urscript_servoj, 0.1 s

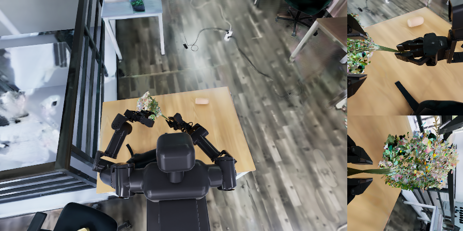R joints -14 -18 39 -89 -18 22 12, 521 25 161, 62 66 -41, 73 -68 0, 23. L joints -20 37 -23 -101 -31 -9 -73, 491 145 260, 31 -50 -81, -72 44 -54, 59. Camera -156 6 1469, 48 -2 -88, -6 -100 -1
servoj([-0.2458, -0.3228, 0.6842, -1.5460, -0.3210, 0.3810, 0.2086]) # right
rq_move(200) # right
servoj([-0.3484, 0.6537, -0.4100, -1.7686, -0.5490, -0.1644, -1.2760]) # left
rq_move(114) # left

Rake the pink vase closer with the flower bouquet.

rq_move(255) # right
servoj([-0.3211, 0.6748, -0.3825, -1.8018, -0.5305, -0.1545, -1.2796]) # left
rq_move(112) # left
